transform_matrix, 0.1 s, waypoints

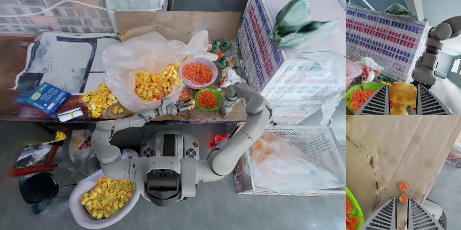R 514 -403 23, -1 1 -100, -89 -45 0, 21. L 538 -154 158, 30 -95 4, -90 -27 33, 51. Camera -143 -42 1268, 46 1 -89, 2 -100 0
right matrix: 0.449 -0.894 -0.005 0.514 -0.894 -0.449 0.014 -0.403 -0.015 -0.002 -1.000 0.023; gripper: 0.021
left matrix: 0.307 -0.904 0.297 0.538 0.134 -0.268 -0.954 -0.154 0.942 0.333 0.039 0.158; gripper: 0.051

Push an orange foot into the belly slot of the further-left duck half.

right matrix: 0.443 -0.896 -0.011 0.511 -0.896 -0.443 0.016 -0.402 -0.019 0.003 -1.000 0.014; gripper: 0.022
left matrix: 0.311 -0.901 0.302 0.539 0.131 -0.274 -0.953 -0.154 0.941 0.335 0.033 0.158; gripper: 0.041
